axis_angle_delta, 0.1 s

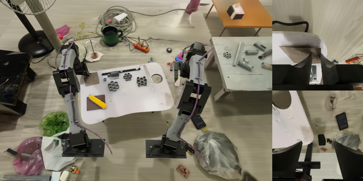R 374 -337 137, 24 -1 -97, -5 -100 0, 85. L 488 298 19, -2 -1 -100, 97 23 -3, 22. Camera -141 -40 915, 49 -1 -87, 1 -100 2

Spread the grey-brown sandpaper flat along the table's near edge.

right position: 0.0 0.0 0.0; gripper: 8.5
left position: 0.3 0.0 0.6; rotation: -0.35 -0.06 -0.94 0.7; gripper: 1.8
